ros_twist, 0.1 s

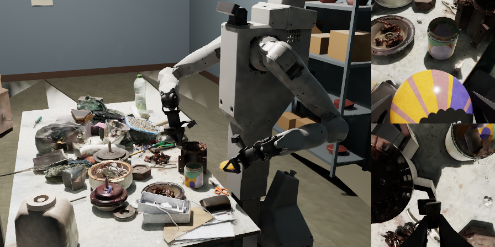R 383 4 160, -16 16 -97, 73 68 -1, 13. L 260 311 162, 50 -65 -57, -78 -62 1, 87. Camera 967 1698 912, -32 -88 -34, -94 34 0

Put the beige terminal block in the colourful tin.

right_twist: {linear: {x: -0.023, y: 0.122, z: -0.010}, angular: {x: -0.19, y: -0.12, z: 0.31}}
right_gripper: {position: 0.000}
left_twist: {linear: {x: 0.000, y: 0.000, z: 0.000}, angular: {x: 0.00, y: 0.00, z: 0.00}}
left_gripper: {position: 0.046}
